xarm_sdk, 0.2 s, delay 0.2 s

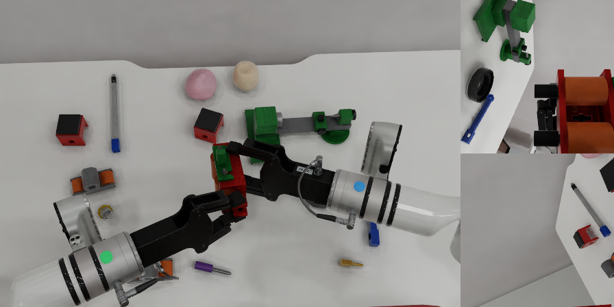R 376 12 196, 39 91 -15, -35 -1 -94, 51. L 301 22 224, 42 -90 -14, 34 1 94, 25. Camera 95 37 796, 45 -2 -90, -5 -100 0
right.set_servo_cartesian([376.4, 12.3, 196.3, -99.1, 18.3, -25.9])
right.set_gripper_position(722)
left.set_servo_cartesian([300.5, 22.4, 224.1, 98.7, 18.1, 27.8])
left.set_gripper_position(349)

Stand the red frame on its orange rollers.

right.set_servo_cartesian([376.5, 10.8, 195.8, -99.1, 18.3, -26.0])
right.set_gripper_position(131)
left.set_servo_cartesian([300.2, 22.0, 224.9, 98.5, 18.1, 27.7])
left.set_gripper_position(567)
